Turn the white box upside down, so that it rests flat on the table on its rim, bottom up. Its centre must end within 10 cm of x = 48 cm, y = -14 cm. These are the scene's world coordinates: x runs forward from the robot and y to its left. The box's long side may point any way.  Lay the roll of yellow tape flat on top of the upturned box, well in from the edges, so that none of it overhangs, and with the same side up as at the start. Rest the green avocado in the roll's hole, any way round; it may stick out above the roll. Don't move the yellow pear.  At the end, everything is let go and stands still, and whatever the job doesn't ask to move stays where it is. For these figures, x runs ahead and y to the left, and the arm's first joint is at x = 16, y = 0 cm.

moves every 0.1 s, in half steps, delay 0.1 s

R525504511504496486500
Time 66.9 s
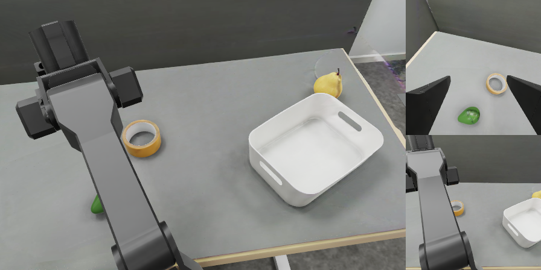C552 R443611354464566566589501546086

R548508522507494473500
R580514534509490457494
R598518538510486449494
R613522534507484444495
R614522526503482444500
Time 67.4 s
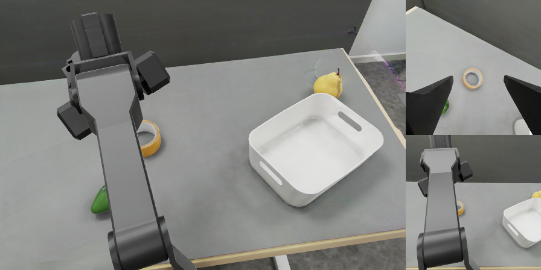C552 R460614360479571568580473553079

R615524518499482443492
R615524512497482445500
R614526504492480447493
R615528498490478450500
R614532488486476452494
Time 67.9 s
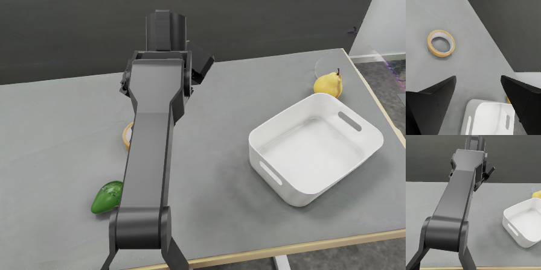C552 R489620363501578563550445567067

R615532482484476454500
R608534475479476457494
R607536469477476459500
R605538463477474461494
R602536456476474465500
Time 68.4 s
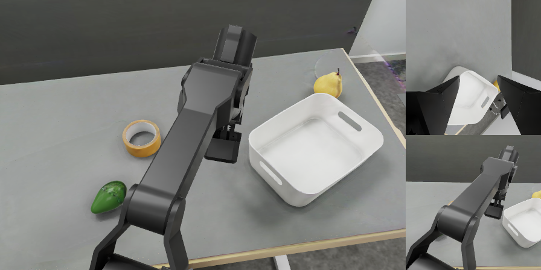C552 R516629357517584552513446583057

R599538450474472469494
R596538443471472470500
R590542437471472474494
R587544434471472476500
R579544429470470480495
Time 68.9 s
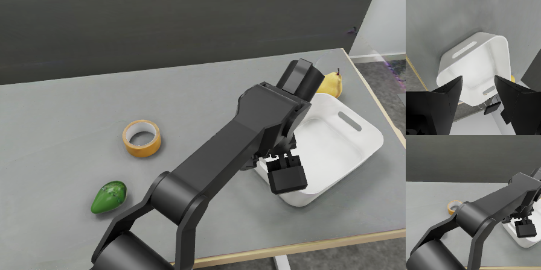C552 R540639343527589537480467592046

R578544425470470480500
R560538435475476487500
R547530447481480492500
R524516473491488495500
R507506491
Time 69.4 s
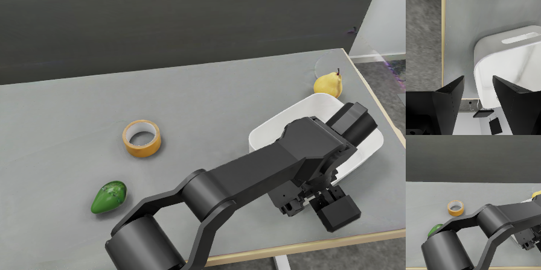C552 R555648327530592525457489590043

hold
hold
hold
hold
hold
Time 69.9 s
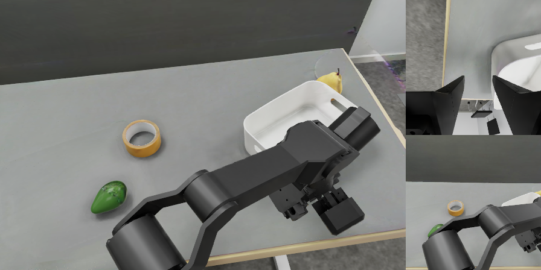C552 R556648327530592525456490589043

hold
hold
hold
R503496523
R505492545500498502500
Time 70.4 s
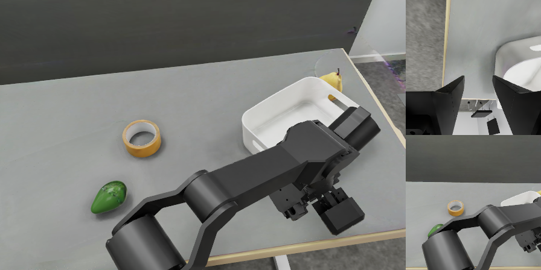C552 R556648328530592525456490589043

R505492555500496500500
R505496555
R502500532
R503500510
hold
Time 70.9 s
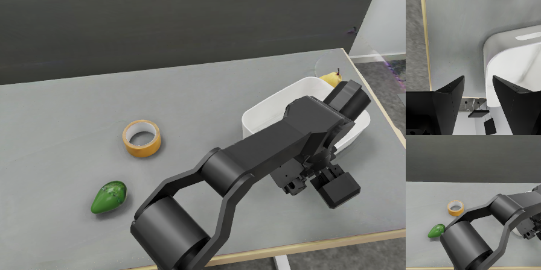C552 R557647338529592526454489588043

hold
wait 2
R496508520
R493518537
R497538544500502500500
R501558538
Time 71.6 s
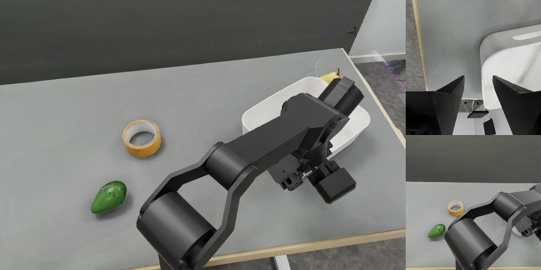C552 R556650343529592526454490588043

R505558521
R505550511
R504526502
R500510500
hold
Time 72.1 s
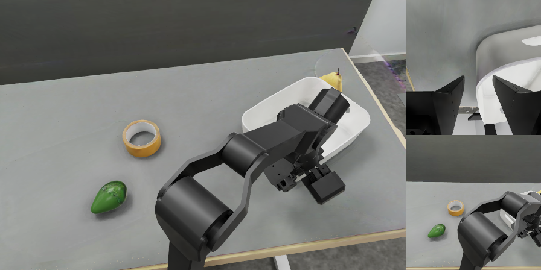C552 R557660347530592525455490589043

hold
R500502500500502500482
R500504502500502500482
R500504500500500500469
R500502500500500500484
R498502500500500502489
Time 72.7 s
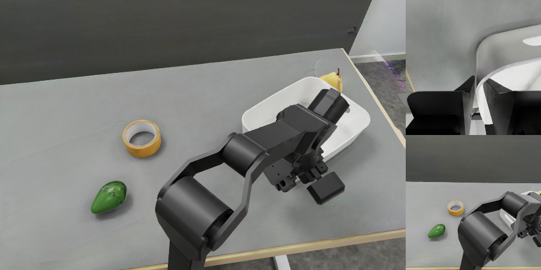C552 R557661347530592525456490589008

hold
hold
hold
R498474504502502500498
R499444506504504499498
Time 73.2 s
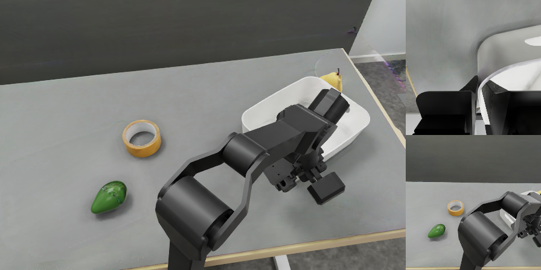C552 R557660347530592525456490589003

R499408510506506499498
R501386512508506497498
R501374512510508497498
R499374512510508497498
R497388522519514496498
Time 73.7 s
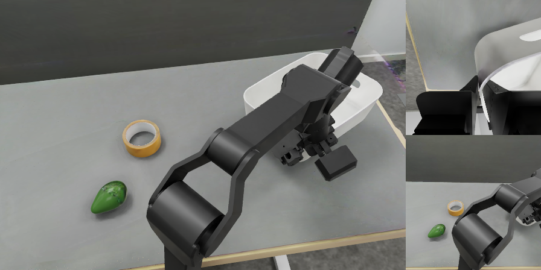C552 R557637350532591527460487591003

R494402532527520495498
R490438547540528499498
R487464559550532500498
R482482562554532505498
R481482560553530509498
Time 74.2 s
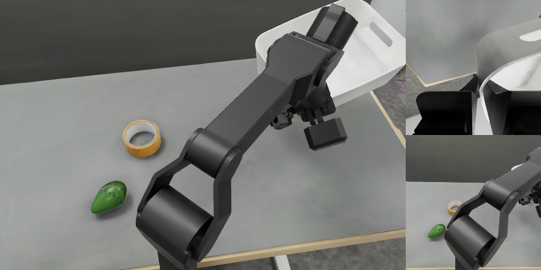C552 R555621361541580544480461590003

R479478560555526513498
R477480560557526515498
R475478559556524517498
R473480559556520521498
R471480559555518525498
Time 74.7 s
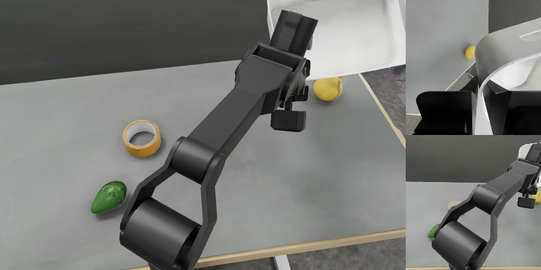C552 R549618376547559565506424565003

R469480557555516527498
R467482556553512531498
R465484556552510533498
R463484554552508535498
R461484554552506537498
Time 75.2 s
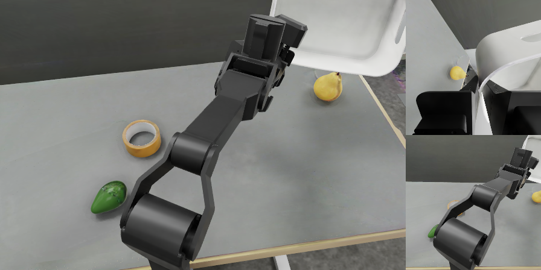C552 R541615391545537581534409523003

R459484553550502538498
R457486553547500540498
R455484551545498542498
R453484551545496544498
R451484550543494546498
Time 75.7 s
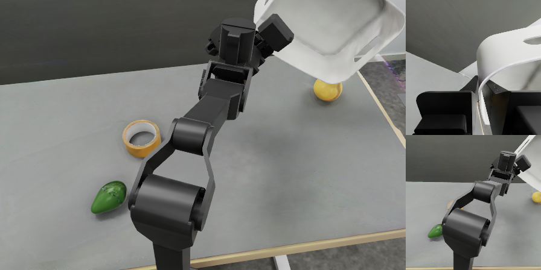C552 R530613405539517590564424486003

R449486550541492547498
R448486548539490547498
R446486546538490549498
R444486545536488551498
R442488545534486551498
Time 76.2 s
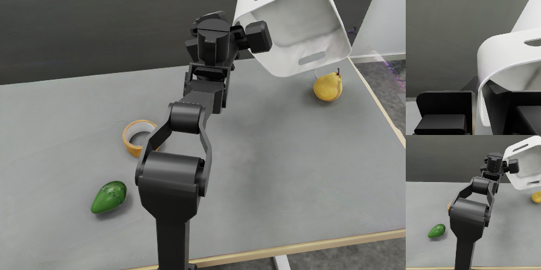C552 R517612418532501595589464471003

R438500543530484552498
R440512543528482552498
R440524529524482549498
R441532517518484547498
R461536487511492528498
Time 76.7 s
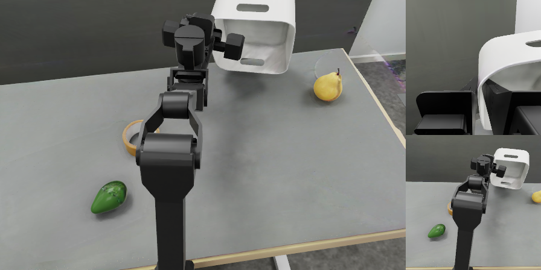C552 R502616427523490597597512479003

R482536466505498511498
R497522471
R501504490
R500496498
R500496498
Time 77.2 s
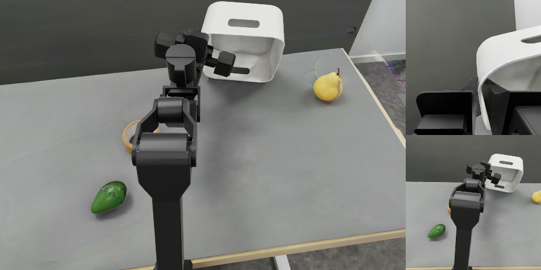C552 R498622423522489597596521481003

hold
R500494500
hold
R498506482500500500507
R495514461
R492524447
R491530442
R489534440492496501500
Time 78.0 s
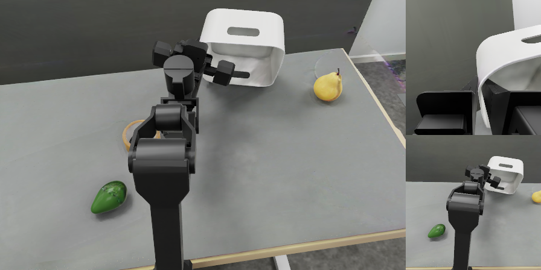C552 R497623417522488597596521481003

R489534440486492500500
R489534440482492502500
R491540440477490503500
R491538444477490503500
R492538449480492502500
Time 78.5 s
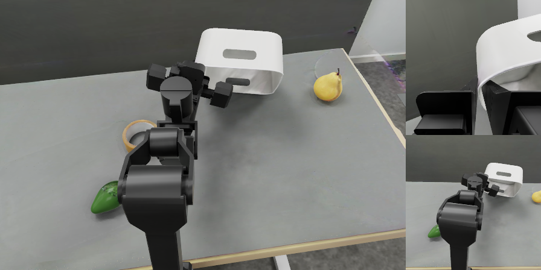C552 R494628400516498599597521485003

R493526471488496501500
R497516490494498501500
R500512498
R502512500
R502512500
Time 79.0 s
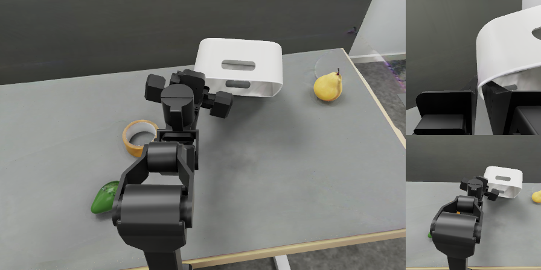C552 R493630395513503599597521487003

R500514498
R500510500
R500508500
R500506500
hold
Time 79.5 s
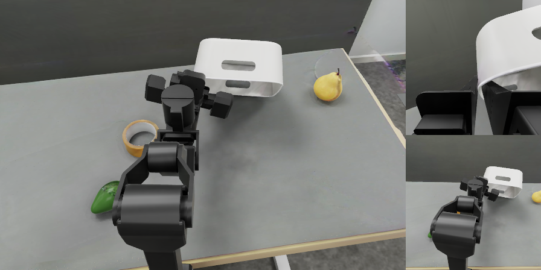C552 R493630395513503599597521487003

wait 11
R499504494498500500514
R496502487498500500508
R491504477498498498519
R492494469500498496511
R495508455495498493520
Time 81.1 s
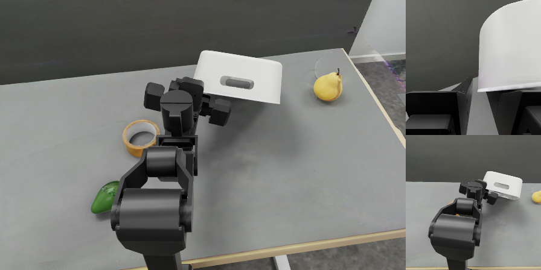C552 R492635392512509599597520486018

R496514447491496491508
R498526447489496491516
R498530451489498491509
R497538455487500488515
R499542460485500488508
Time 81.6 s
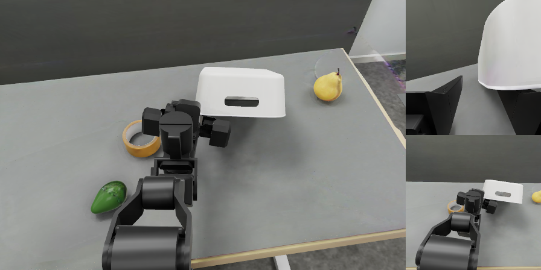C552 R491643378510519598599511488050

R500544466485502488506
R500546468485504490500
R502546470487506492500
R501548472487504494500
R499548478486502496500
